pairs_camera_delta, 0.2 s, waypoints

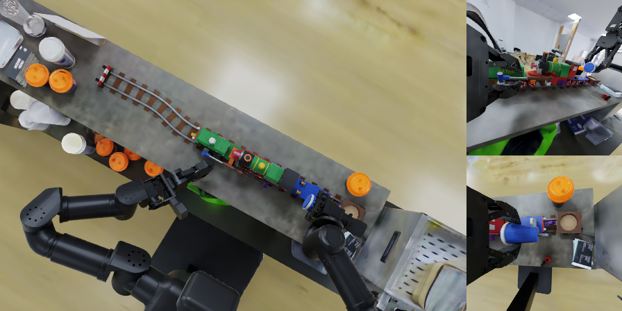R 287 178 1301, -2 2 100, -48 87 -3, 54. L -83 38 1348, 81 -38 45, -22 51 83, 24. Camera 1438, 0 -8 -100

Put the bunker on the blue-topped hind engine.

R: position x=-18 y=-32 z=+2 rotation rx=-1.0 ry=+0.6 rz=-1.1 grip=-40 | L: position x=+0 y=+0 z=+0 grip=-1
